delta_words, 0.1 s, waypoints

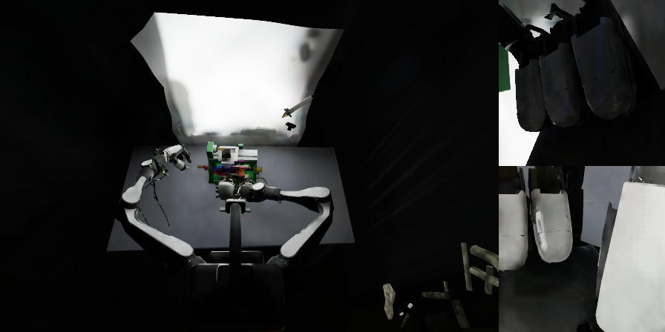R -62 1233 586, 0 98 19, 100 0 -3, 34, tips 39 104 69, 43 43 75, 26 76 4, 40 74 -8, 53 73 -26. L -286 1187 703, 94 33 -7, 2 17 99, 28, tips 36 -100 71, 36 -46 72, 20 -73 12, 33 -72 -2, 47 -71 -16. Camera 1301, 2 86 51, 100 -2 0

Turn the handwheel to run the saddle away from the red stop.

R left 1 up 2 away 13 tipaway 0 close 4t500501500i500499500m500500500 L right 0 tipaway 0 open 7t500500500i500500500
